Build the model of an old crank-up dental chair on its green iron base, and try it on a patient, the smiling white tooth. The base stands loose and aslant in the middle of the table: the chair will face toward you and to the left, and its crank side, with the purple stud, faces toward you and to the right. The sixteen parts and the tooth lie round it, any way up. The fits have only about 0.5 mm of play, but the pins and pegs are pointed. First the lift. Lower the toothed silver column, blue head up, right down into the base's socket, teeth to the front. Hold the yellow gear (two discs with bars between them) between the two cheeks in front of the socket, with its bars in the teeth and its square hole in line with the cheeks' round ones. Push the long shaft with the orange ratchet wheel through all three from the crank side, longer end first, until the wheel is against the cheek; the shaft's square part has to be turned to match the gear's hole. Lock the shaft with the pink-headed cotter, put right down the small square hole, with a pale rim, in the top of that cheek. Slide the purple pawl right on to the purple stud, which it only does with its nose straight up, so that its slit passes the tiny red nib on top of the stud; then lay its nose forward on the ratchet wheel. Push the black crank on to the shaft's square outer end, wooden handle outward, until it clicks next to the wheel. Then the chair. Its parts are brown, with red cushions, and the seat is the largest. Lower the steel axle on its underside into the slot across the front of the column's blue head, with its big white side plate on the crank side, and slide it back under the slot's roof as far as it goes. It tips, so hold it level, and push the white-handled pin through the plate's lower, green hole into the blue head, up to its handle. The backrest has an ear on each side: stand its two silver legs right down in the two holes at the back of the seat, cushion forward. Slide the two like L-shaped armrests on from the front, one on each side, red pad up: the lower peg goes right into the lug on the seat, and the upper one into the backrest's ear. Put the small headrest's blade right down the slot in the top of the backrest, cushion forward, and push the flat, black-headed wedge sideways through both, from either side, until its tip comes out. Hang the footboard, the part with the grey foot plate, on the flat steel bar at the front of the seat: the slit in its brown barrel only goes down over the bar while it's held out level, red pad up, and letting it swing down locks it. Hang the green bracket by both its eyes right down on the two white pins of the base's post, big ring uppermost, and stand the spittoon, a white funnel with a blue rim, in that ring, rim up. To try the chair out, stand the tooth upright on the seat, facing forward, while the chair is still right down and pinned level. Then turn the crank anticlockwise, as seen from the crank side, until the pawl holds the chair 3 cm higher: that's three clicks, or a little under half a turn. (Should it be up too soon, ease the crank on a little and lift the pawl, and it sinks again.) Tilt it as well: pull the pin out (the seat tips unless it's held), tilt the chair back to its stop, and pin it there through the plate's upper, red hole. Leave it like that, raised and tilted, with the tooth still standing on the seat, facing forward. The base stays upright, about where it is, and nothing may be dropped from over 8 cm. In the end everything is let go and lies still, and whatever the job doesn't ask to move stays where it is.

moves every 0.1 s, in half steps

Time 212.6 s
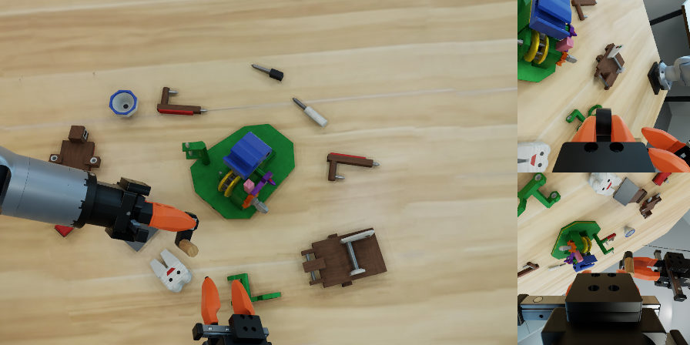C573 R487648260474550583586551496031 L477650276582557495449577538013

L521512495487488488490
L515508494491494491490
L513504492499500494490
L515502492
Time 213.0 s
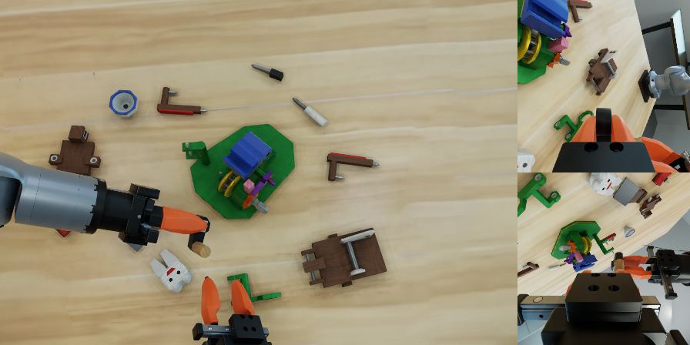C573 R487648260474550583586551496031 L481652275585552496452581532013

L516500488502502496490
L513498490504502497490
L511498489504502497490
L511498491
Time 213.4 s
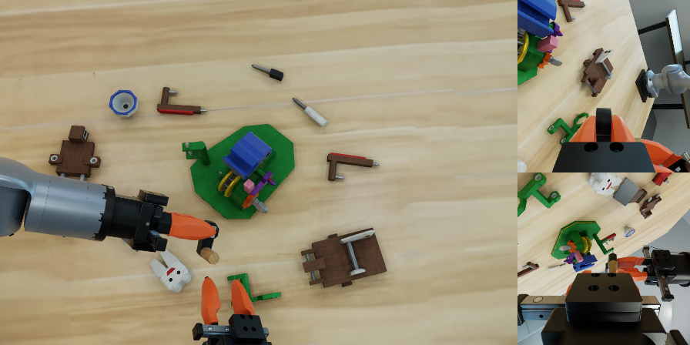C573 R487648260474550583586551496031 L484652274586550496454582535013

L511498491502502498490
L509498491
L507498493502502496490
L509498495
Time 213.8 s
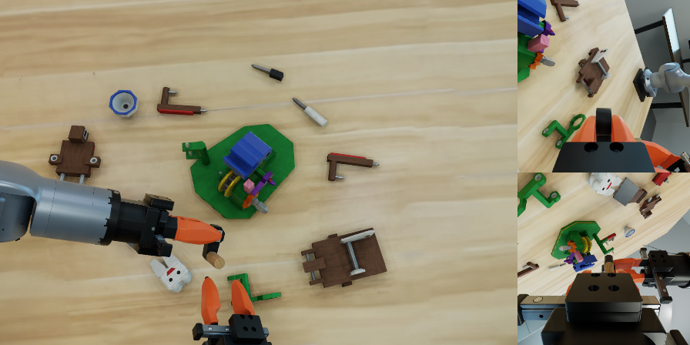C573 R487648260474550583586551496031 L486652272587549496456582537013

L507500495
L507498493504502501490
L507498493
L507496491504502499490
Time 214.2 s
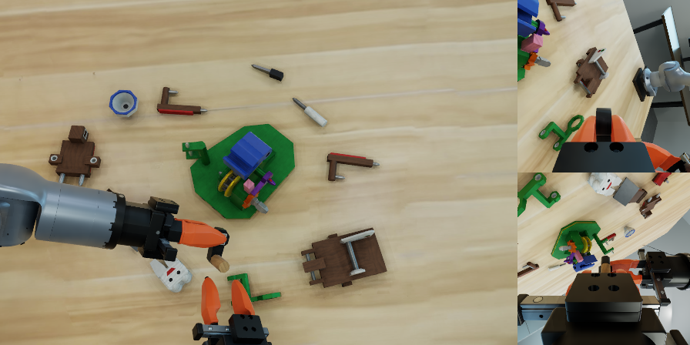C573 R487648260474550583586551496031 L487652271587549496457581539013

L505496493506502499490
L505494493
L507494493504502499490
L507496493504504499490
